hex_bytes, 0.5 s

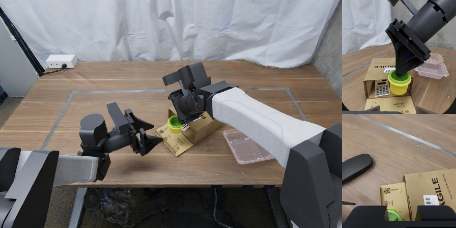R 29 510 455, -34 73 59, 86 -1 50, 9. L -58 524 408, 86 8 51, 51 -1 -86, 62. Camera 638, -1 73 69, 100 1 0

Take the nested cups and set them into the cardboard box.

7FB7FD809800800800F6580080E8047F38007E9297
